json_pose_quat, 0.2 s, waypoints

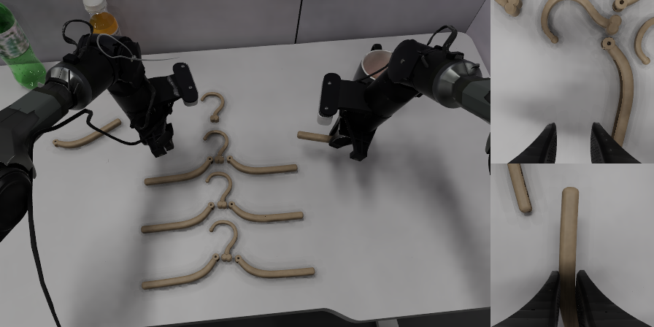R 408 -211 65, 9 33 -94, 98 -22 2, 11. L 427 96 67, 3 -17 -99, -97 -24 1, 25. Camera 6 -18 714, 49 -4 -87, -7 -100 0
{"right": {"position": [0.408, -0.211, 0.065], "rotation": [0.102, -0.769, -0.616, -0.141], "gripper": 0.011}, "left": {"position": [0.427, 0.096, 0.067], "rotation": [0.058, 0.786, -0.613, 0.062], "gripper": 0.025}}

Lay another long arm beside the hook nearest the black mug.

{"right": {"position": [0.434, -0.073, 0.066], "rotation": [0.086, -0.699, -0.699, -0.122], "gripper": 0.000}, "left": {"position": [0.467, 0.228, 0.069], "rotation": [0.066, 0.853, -0.508, 0.100], "gripper": 0.026}}
